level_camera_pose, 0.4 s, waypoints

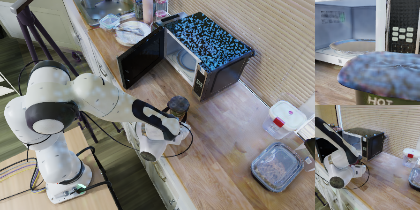R 103 902 595, 42 31 85, 90 0 -44, 82. Camera 983, 0 82 57, 100 0 0
R526726399542531585590500456082

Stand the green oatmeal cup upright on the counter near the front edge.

R526729380543531585589500455075
